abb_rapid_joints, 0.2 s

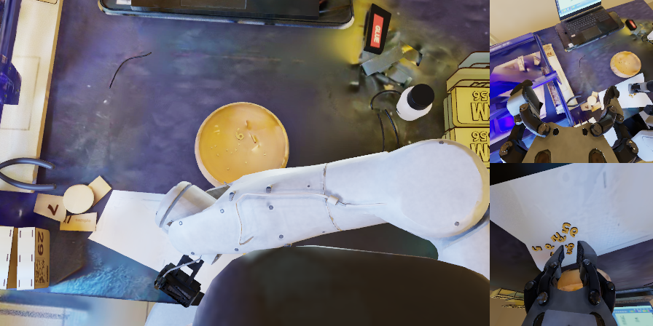R joints 2 -102 -31 -87 -33 -41 53, 239 106 14, 0 0 -100, 48 87 0, 24. L joints 104 -52 -145 -122 11 -32 -77, 358 440 311, 77 -32 -56, -40 -92 -2, 120. Camera 176 38 991, 19 2 -98, 8 -100 0
T_ROB_R: MoveAbsJ [1.9,-101.7,-31.2,-86.9,-33.1,-41.0,52.6], vmax, fine, tool0;
T_ROB_R: g_MoveTo 23.5;
T_ROB_L: MoveAbsJ [103.7,-52.0,-145.1,-121.6,10.7,-31.8,-77.3], vmax, fine, tool0;
T_ROB_L: g_MoveTo 120.2;

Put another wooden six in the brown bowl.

T_ROB_R: MoveAbsJ [1.8,-101.7,-31.2,-87.0,-33.1,-40.9,52.6], vmax, fine, tool0;
T_ROB_R: g_MoveTo 0.0;
